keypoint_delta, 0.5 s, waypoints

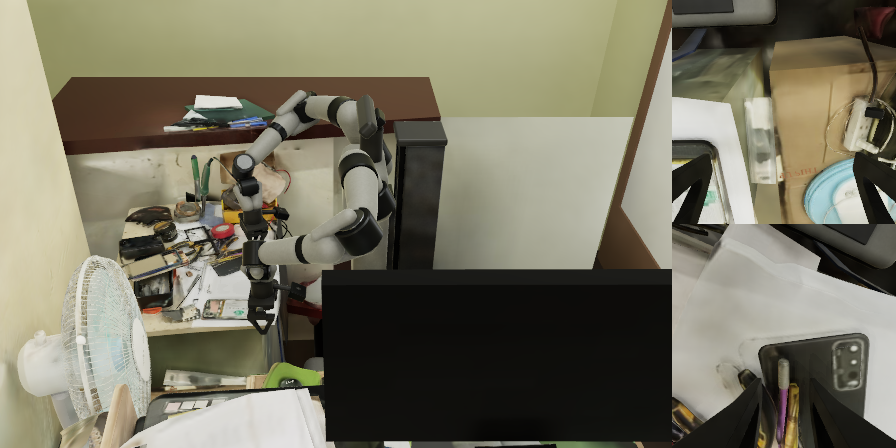R -248 1212 1662, 0 100 0, 40 0 -92, 30. L -184 1182 1294, 0 100 -1, -1 -1 -100, 89. Base. Camera 1245, 0 56 83, 100 0 0

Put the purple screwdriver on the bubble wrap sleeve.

R502502499502500497499501505 L500500500500500500500500500 B500500500
